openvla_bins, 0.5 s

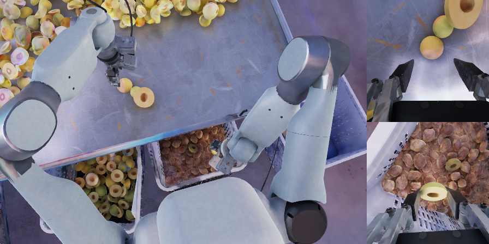R 128 115 1191, -20 13 97, -81 -58 -9, 42. L -223 -158 1043, 0 27 96, -4 96 -27, 66. Camera 1438, 0 -27 -96

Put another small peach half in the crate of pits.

122 127 150 128 128 129 99 128 132 146 128 128 128 167
